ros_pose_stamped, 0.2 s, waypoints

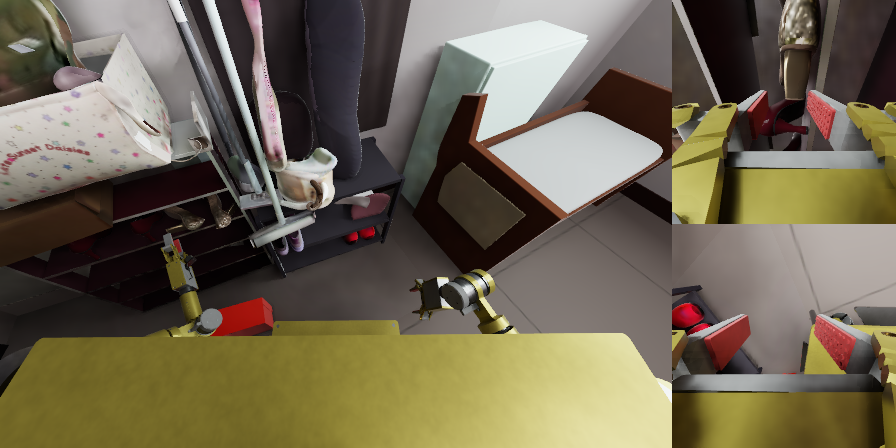R 298 -298 -288, 13 16 -98, -99 3 -13, 71. L 480 595 -129, 86 49 14, 12 8 -99, 45. Base. Camera 63 -2 596, 55 0 -83, -1 -100 0
right_pose: {position: {x: 0.2979, y: -0.2980, z: -0.2879}, orientation: {x: -0.697, y: 0.709, z: 0.012, w: 0.106}}
right_gripper: {position: 0.0705}
left_pose: {position: {x: 0.4795, y: 0.5945, z: -0.1286}, orientation: {x: -0.565, y: 0.331, z: -0.379, w: 0.654}}
left_gripper: {position: 0.0453}
base: {forward: 0.0000, left: 0.0000, turn_left: 0.000}

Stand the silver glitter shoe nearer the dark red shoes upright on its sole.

right_gripper: {position: 0.0717}
left_pose: {position: {x: 0.4831, y: 0.5971, z: -0.1279}, orientation: {x: -0.564, y: 0.326, z: -0.379, w: 0.657}}
left_gripper: {position: 0.0464}
base: {forward: 0.0001, left: -0.0001, turn_left: -0.001}
